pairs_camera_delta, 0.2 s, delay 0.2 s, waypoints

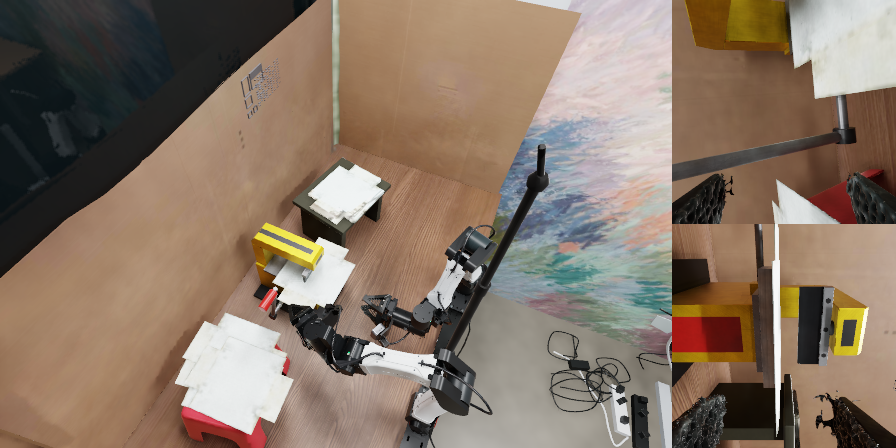R 92 248 1301, -91 -34 25, 1 -61 -79, 54. L -114 263 1195, -57 -36 74, 28 76 59, 63. Camera 1367, 0 -61 -79

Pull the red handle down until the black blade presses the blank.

R: position x=+4 y=+2 z=+6 rotation rx=-0.3 ry=+1.1 rz=+0.7 grip=-1 | L: position x=-20 y=-33 z=-76 rotation rx=-8.8 ry=-6.7 rz=-14.4 grip=+1
